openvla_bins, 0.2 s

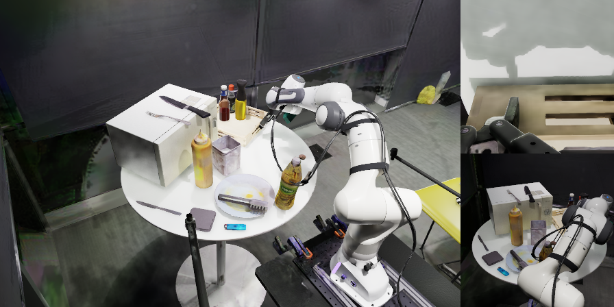R 182 -156 1790, -38 56 74, -53 53 -66, 89. Camera 1031, 0 -78 -63

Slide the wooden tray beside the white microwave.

127 128 128 128 128 128 255
